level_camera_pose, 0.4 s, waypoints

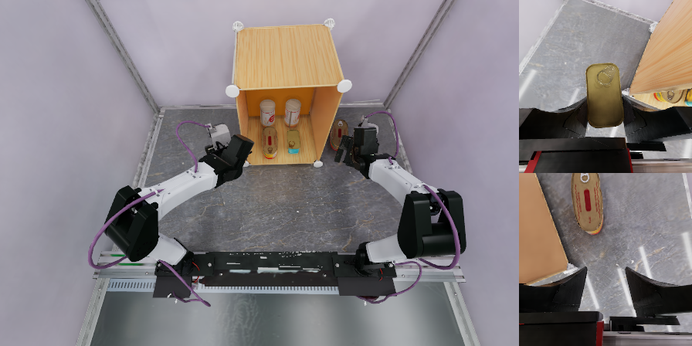R 326 766 485, 19 70 69, 95 4 -30, 75. L -157 709 465, -35 51 78, 92 1 40, 54. Camera 857, -3 87 49, 100 3 0
R581691371519570569595504470075 L461677366465551578592501540054

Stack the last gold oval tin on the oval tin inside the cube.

R579694395515567573598500480076 L487676356479549585597500524014
